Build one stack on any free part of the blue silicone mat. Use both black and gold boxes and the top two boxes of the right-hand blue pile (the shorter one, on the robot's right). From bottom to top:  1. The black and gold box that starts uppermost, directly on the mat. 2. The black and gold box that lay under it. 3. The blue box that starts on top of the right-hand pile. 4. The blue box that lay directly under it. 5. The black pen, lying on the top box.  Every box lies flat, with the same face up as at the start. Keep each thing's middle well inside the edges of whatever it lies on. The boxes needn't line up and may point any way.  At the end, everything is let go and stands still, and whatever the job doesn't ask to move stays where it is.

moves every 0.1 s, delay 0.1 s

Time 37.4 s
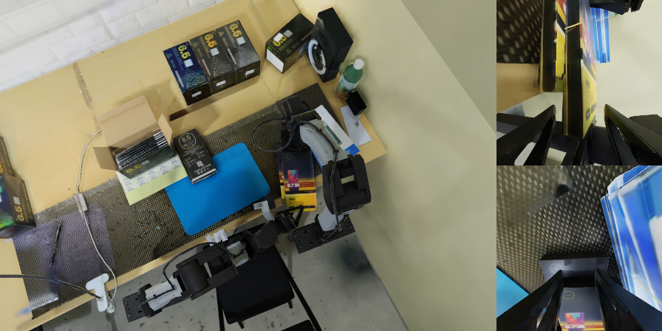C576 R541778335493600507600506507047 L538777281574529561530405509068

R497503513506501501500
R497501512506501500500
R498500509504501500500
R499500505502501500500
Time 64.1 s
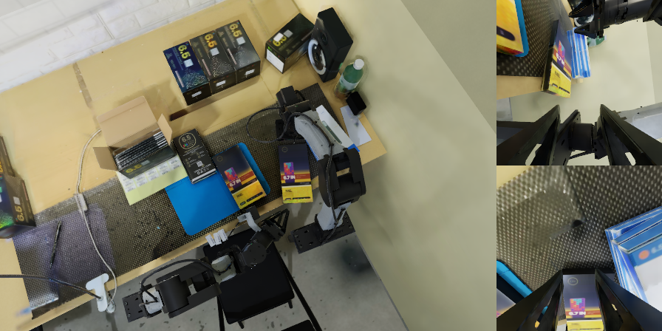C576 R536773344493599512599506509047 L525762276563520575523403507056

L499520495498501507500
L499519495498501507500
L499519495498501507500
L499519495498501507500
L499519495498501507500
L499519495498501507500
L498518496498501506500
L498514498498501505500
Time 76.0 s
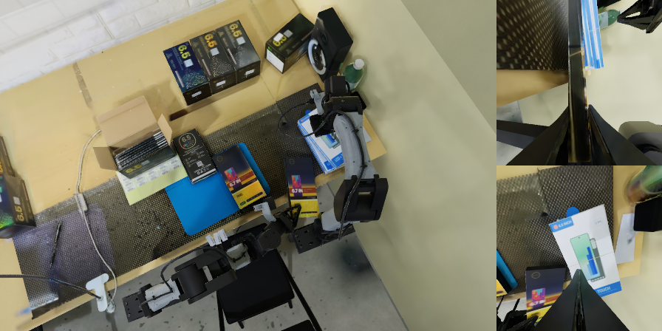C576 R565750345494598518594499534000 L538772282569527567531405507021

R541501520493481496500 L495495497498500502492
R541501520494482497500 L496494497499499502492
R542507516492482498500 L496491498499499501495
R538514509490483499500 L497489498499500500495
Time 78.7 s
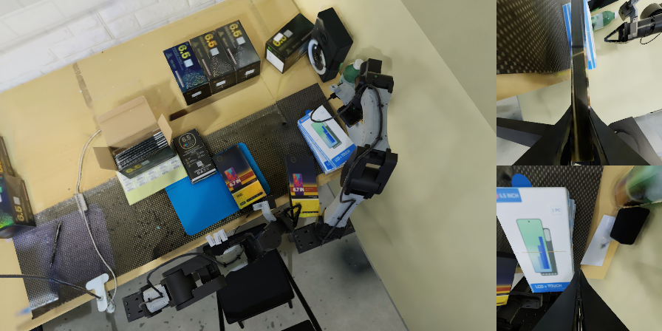C576 R584754352494600502581504559000 L538765282569529567532406508018

R502500504 L498509498
R502500504 L498509498
R502500503 L498509498
R502501503 L498509498
R502501502 L498508499
R502501502 L497508500
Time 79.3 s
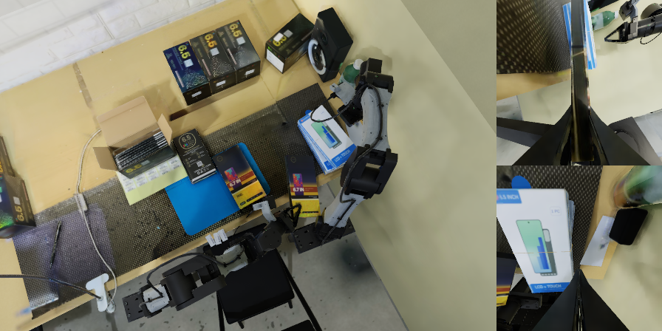C576 R584754352495600502581503559000 L538765282569529567532406508018

R502501502 L497508500
R501501502 L498507500
R501501502 L498507500
R501501502 L497507500
R502501502 L498507500
R502501502 L497507500
R501500501 L498507500
L498507500
L498507500
L498507500
L487497504500499501500
L476487508501499500500
L474481508502499499500
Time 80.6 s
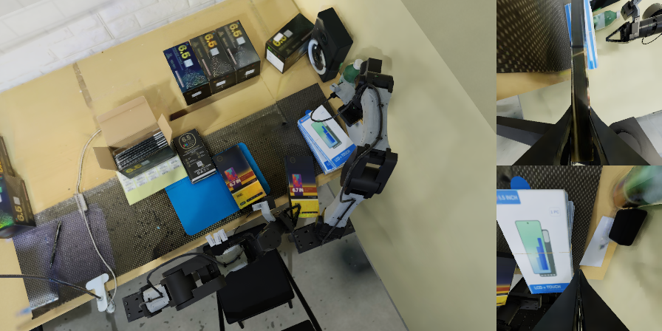C576 R584754352495600502581503559000 L533769282567534567535407511018

L470468515503495496500
L470459518505492493500
L468463517504490493500
L462469517504487494500
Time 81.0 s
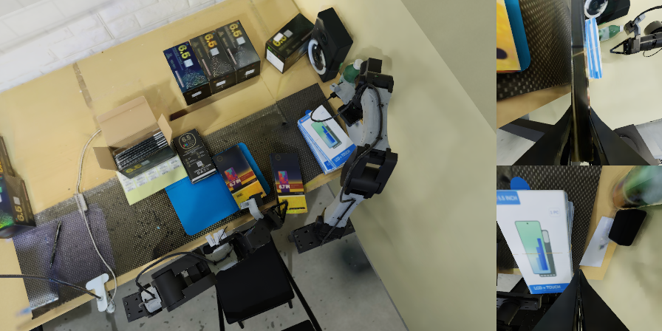C576 R584754353495600503581503559000 L524765285562533571534407513018

L458471517503484494500
L457470516504484493500
L456469516504483493500
L454470515505482493500
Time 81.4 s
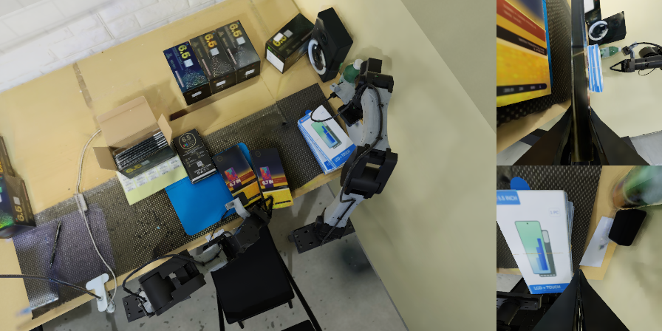C576 R584754353495600503581503559000 L511764288552534579532407518018

L455472513505483493500
R500505500 L455475511505483493500
R500510499 L456478510505483493500
R498515498 L467491507505487495500
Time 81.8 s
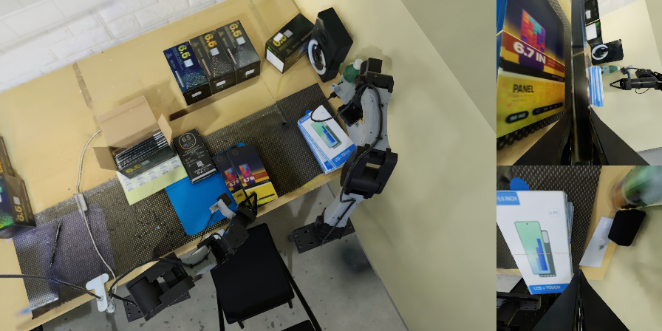C576 R585754353495600504581502559000 L497763290539533586529407523018

R497519496 L479501505504491496500
R497516495 L489503504503495497500
R497518496 L495507504503497497500
R497520496 L496507504503497497500
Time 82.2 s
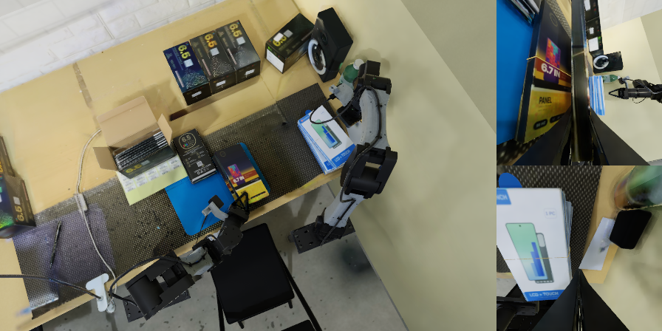C576 R585759353495600504581502559000 L493766290534533588528407524018

R497520495 L497503504503497496500
R497517496 L497499504503498496500
R497516498 L497497503502498497500
R497516497 L497496503502498497500
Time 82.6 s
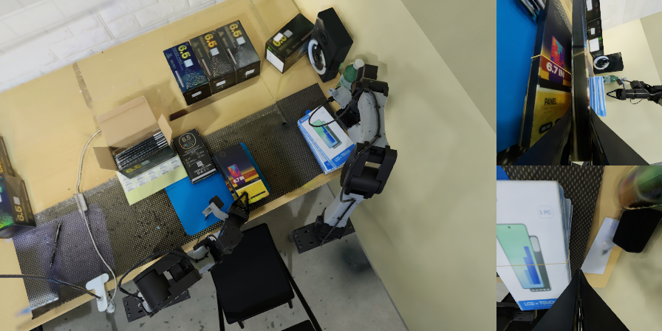C576 R585763353495600504581502559000 L493767290534531589526406522018

R497515497 L497496503502498497500
R497513497499500500500 L499496502502500497500
R497512498 L501497501502501497500
R497511495 L500497501502501497500
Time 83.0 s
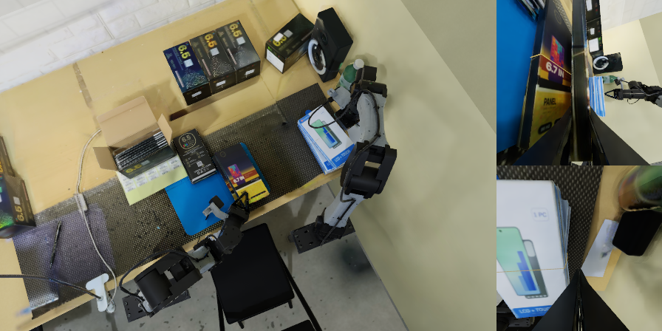C576 R585765354495600506581500559000 L493767290534530589525406522018

R496510492496500501500 L500497501
R496510490496500501500 L500497501
R496509490496500501500 L500496501
R496509490496500501500 L500497501
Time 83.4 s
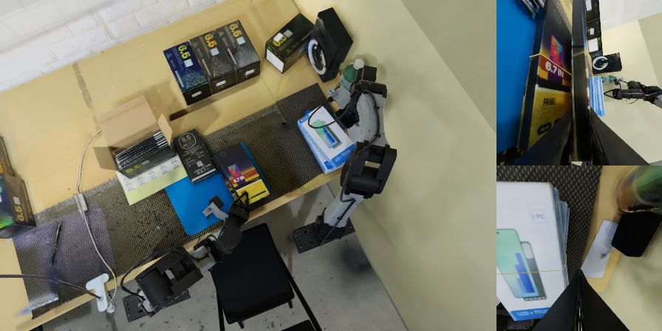C576 R585765354495600506581500559000 L493767290534529589525405522018

R496508492496500501500 L500497501
R496508492496500501500 L500497501
R496508492496500501500 L500497501
R496508492496500501500 L500497501
R496508492496500501500 L500498501
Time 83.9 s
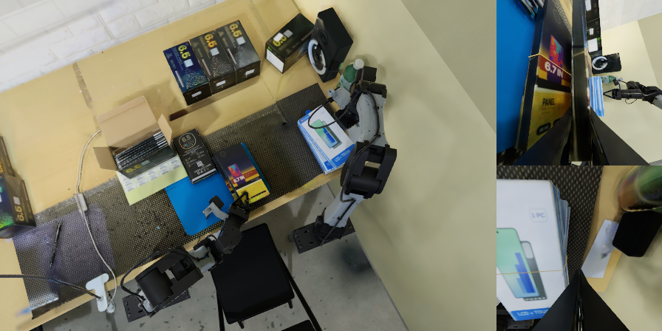C576 R585765354495600506581500559000 L493767290535529589524405521018

R496508492496500501500
R497506493497500501500
R498504495
R499502496
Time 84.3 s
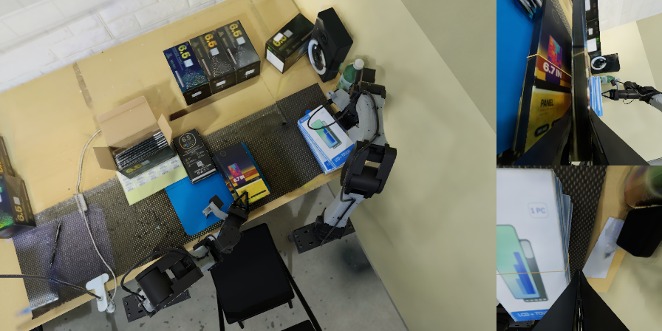C576 R584767353495600504581502559000 L493767291535528589523405520018

R499501497
R499501498
R499500498
R499500498
R500500498
R500500498
R499500498
R499500498
R499500498
R499500498
R499500498
R499500498 L498505499498500503540
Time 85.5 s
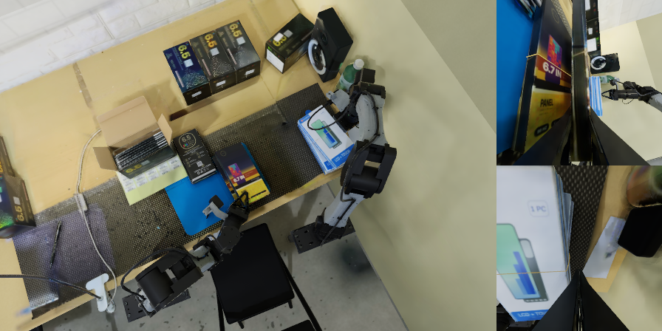C576 R584767352495600503581502559000 L493767291536528589523405520018

R500500498 L497510497496500504540
R500500498 L498511495496500504524
L499511493496500504500
L498503488498500502500
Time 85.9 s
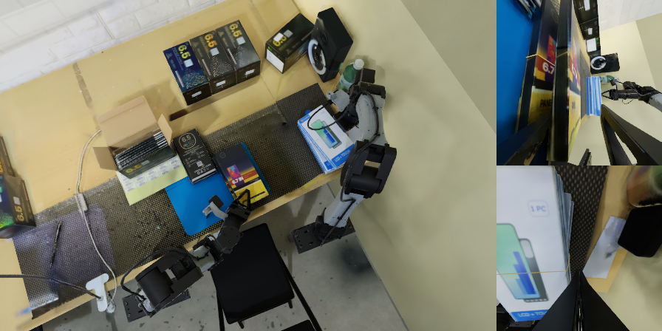C576 R584767352495600503581502559000 L493767291535528589523405520058

L497495484499499500500
L494495477
L492492474
L489492473
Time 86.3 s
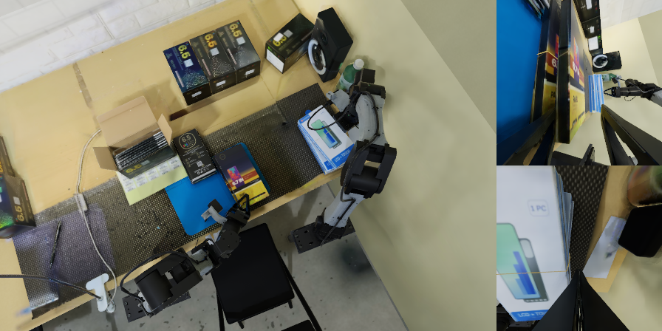C576 R584767352495600503581502559000 L492768285536530588526406521059

L488490474500497497500
L488488477499497499500
L487488479498497501500
L499476492498499498500
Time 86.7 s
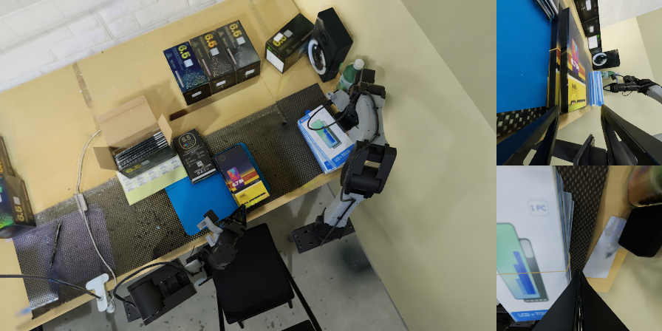C576 R584767352495600503581503559000 L489764277537528589524405520059

L510469501497502497500
L526466513496507497500
L541465520495512497500
L544481522493514501500
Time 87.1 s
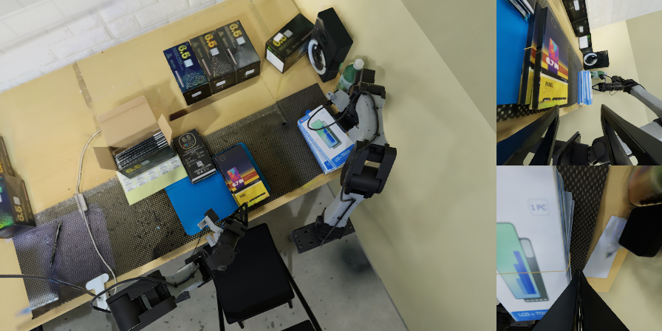C576 R584767352495600503581503559000 L495751281542522588517403517059

L543496519491515505500
L540509515490515507500
L539515516489515508500
L538513517490515507500
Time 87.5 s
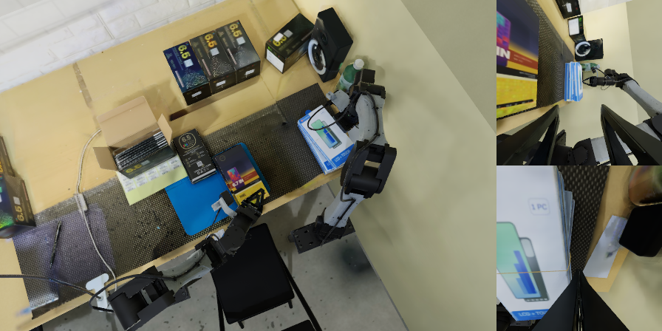C576 R584767352495600503581503559000 L507746290553525581518403518059

L539506518491515506500
L539504520491515505500
L539506520491515505500
L537509520490515505500
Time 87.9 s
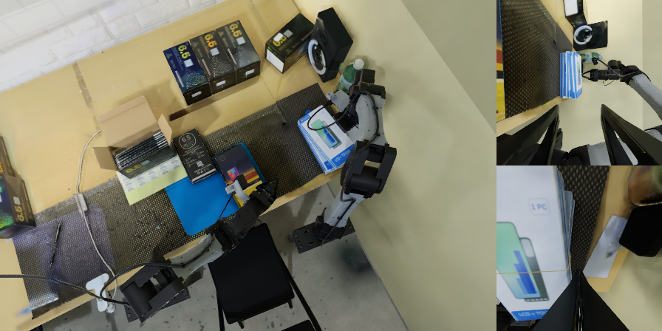C576 R584767352495600503581503559000 L520744302563527573520404519059

L536513521490515505500
L536515521490515505500
L534516521490514504500
L533519521490515504500
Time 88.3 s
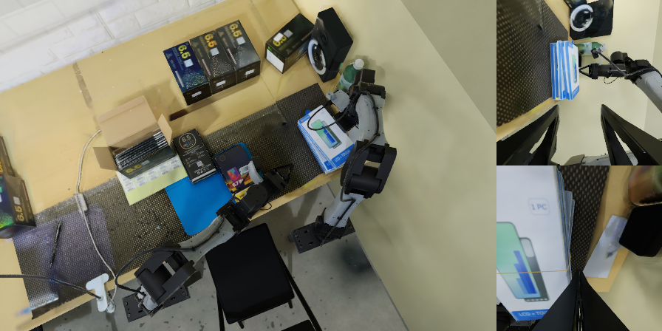C576 R584767352495600503581503559000 L530744311570530565522405521059

L531521522490515504500
L530522523490515504500
L527527522489515503500
L525531521489515503500
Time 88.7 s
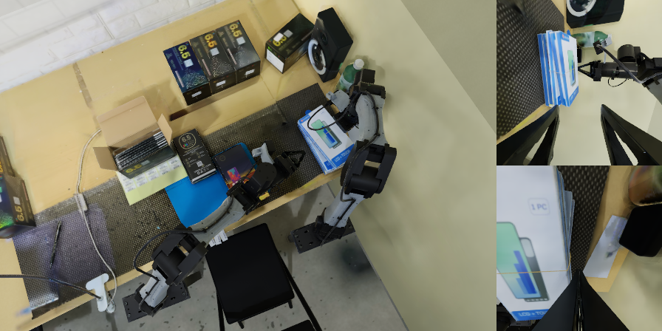C576 R584767352495600503581503559000 L539747323578531555523405522059

L522534520488514503500
L518539518488514503500
L515543516488514503500
L512541511488513503500
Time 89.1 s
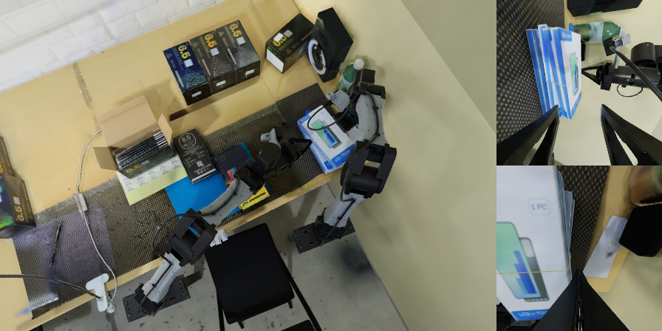C576 R584767352495600503581503559000 L545755334583533544524406524059

L511541507489510504500
L510538502490507504500
L510530498492506504500
L511526496492504504500
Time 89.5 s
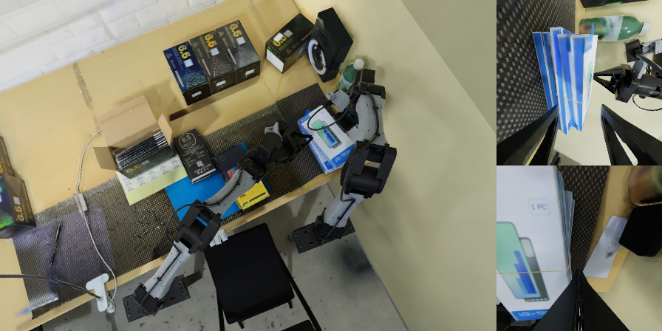C576 R584767352495600503581503559000 L548765339586535538526407527059

L512522495493503503500
L511519494494502503500
L508518493494502503500
L506516494494501503500
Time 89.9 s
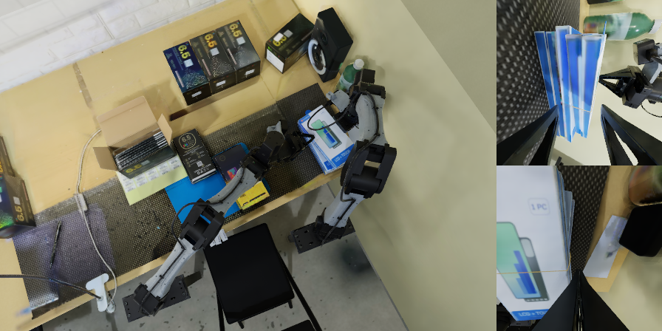C576 R584767352495600503581503559000 L550768341586535537526407527059

L508505496497501501500
L509495497500501498500
L508496496
L508499495
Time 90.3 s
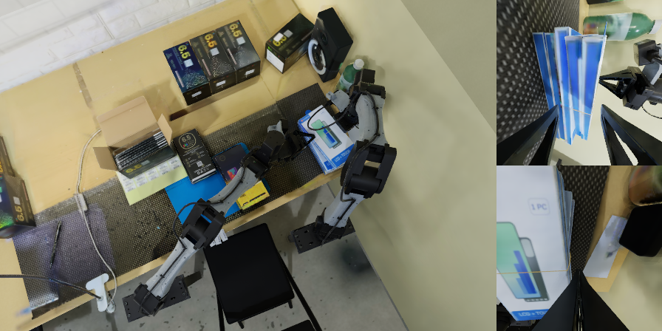C576 R584767352495600503581503559000 L550767341586534538525407526059

L507500495
L507501495
L507501495
L507501495
L507501495
L507501495
